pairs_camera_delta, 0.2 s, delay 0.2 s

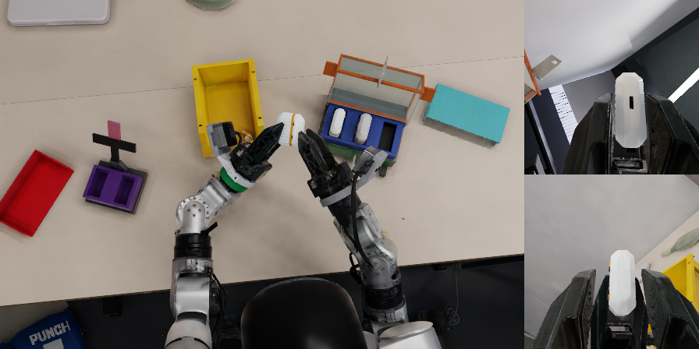R 69 -60 762, -47 -88 4, 40 -17 90, 33. L 30 -74 780, 63 -67 -38, -37 17 -91, 22. Camera 930, 0 -26 -96

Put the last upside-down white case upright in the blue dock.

R: position x=-8 y=-9 z=+5 rotation rx=-0.7 ry=-0.1 rz=-0.2 grip=+1 | L: position x=+8 y=+2 z=-4 rotation rx=+0.6 ry=+0.8 rz=+1.5 grip=-22
